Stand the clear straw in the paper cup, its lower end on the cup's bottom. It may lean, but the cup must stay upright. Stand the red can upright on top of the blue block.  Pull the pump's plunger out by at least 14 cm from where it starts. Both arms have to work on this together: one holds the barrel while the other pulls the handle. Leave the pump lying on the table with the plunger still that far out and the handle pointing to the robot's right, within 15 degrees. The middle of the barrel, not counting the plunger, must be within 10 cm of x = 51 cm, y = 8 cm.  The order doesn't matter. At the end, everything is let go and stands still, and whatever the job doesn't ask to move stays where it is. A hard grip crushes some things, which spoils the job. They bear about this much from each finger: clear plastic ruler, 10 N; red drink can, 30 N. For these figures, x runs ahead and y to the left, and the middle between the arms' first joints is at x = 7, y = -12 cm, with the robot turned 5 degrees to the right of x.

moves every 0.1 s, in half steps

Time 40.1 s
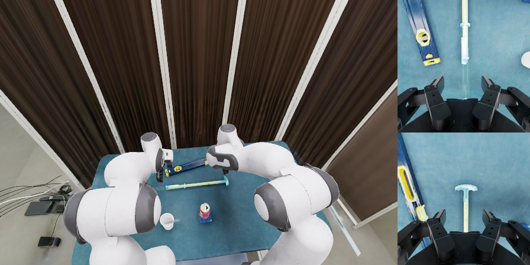C547 R538746405504600501514500401064e566625306 L450749393504600501514500401064e451622293

done
